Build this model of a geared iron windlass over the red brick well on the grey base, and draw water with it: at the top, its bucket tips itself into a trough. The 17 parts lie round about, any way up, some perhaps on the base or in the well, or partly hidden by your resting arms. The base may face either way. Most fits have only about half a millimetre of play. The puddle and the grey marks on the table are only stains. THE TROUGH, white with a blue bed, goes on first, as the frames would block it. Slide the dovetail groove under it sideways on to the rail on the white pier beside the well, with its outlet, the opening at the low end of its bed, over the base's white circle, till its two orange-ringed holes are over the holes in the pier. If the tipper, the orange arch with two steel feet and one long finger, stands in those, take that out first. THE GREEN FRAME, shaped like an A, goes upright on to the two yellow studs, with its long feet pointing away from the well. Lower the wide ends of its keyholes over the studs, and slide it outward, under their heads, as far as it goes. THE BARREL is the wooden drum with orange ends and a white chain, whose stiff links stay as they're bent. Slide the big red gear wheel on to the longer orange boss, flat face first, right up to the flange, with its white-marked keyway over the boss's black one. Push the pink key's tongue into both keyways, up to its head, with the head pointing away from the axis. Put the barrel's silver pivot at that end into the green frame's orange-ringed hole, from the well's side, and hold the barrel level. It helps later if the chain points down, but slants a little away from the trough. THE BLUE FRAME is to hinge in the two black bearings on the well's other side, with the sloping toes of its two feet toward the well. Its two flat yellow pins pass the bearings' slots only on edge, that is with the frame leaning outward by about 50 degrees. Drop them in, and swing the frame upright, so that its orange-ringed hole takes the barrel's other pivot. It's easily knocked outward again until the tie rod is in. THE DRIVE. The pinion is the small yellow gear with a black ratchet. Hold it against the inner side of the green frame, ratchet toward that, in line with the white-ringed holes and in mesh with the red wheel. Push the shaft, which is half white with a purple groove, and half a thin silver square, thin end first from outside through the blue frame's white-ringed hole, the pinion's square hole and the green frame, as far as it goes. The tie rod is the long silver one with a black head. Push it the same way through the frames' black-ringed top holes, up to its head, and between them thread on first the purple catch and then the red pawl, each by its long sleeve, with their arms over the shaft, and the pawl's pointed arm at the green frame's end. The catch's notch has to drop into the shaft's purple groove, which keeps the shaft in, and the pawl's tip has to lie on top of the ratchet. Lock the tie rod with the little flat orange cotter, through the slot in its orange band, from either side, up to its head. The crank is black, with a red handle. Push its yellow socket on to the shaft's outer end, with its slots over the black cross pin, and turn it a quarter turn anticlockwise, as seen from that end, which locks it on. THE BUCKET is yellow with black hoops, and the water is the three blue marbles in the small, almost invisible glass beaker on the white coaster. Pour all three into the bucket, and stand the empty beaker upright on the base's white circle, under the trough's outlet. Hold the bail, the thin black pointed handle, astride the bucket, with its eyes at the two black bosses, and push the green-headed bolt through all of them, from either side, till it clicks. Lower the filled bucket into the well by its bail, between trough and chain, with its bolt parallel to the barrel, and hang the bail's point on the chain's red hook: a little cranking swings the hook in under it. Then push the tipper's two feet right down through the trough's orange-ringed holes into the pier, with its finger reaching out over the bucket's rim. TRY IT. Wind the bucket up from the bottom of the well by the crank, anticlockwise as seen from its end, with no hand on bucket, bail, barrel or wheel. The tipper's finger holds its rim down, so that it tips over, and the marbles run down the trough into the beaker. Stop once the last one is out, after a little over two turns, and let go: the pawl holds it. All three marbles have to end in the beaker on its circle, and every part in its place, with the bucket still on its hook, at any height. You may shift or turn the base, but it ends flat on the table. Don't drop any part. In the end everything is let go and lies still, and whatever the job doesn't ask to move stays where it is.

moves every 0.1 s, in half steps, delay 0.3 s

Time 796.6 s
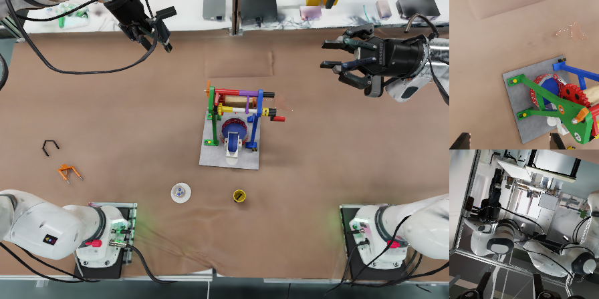C571 R551598335400497508492529404039e654573219 L448635373533594492589466469072e384566267

R500496493 L429518559472444510500
R500496493 L429518556472444510500
R500496493 L426520554471444512500
R500496493 L422520551471446512500
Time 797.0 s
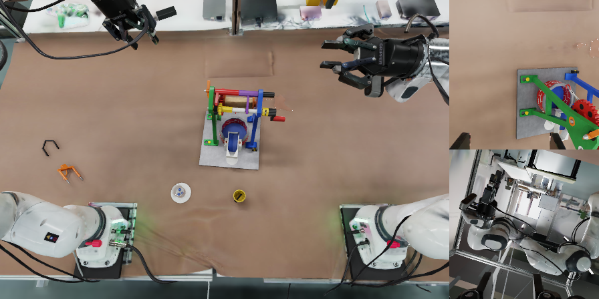C571 R551598335400498508492528404039e654573219 L437635379533594488594467497072e384567272

R500496493 L422522549471446512500
R501494491 L420522548471446512500
R503494492 L419524545471444514500
R505496496 L418524544471444514500
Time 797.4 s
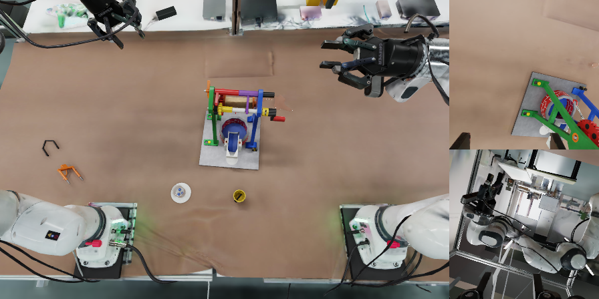C571 R550598335400498508491529405039e654573219 L426636383533593483592472525072e383569277

R506502499 L417524541471444514500
R504504501 L417524538471446514500
R504506501 L413524536471446514500
R503506499 L413526533470446516500
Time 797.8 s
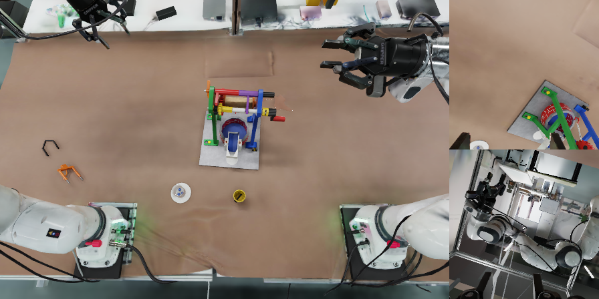C571 R550597334400499509491529405039e654574217 L413638386534592479584481551072e382571282

R503506499 L411526532470446516500
R504506501 L411528529470446516500
R503506499 L416528528470448516500
R503506499 L426526525473454515500
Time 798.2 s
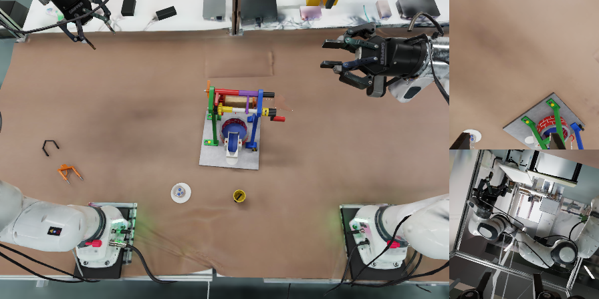C571 R550597334400500509491530405039e654574217 L402639387534591476571491570072e380572286

R503506499 L436524524477460513500
R503506499 L456522523483470511500
R503506499 L462522520486474510500
R503506499 L466522518486478510500
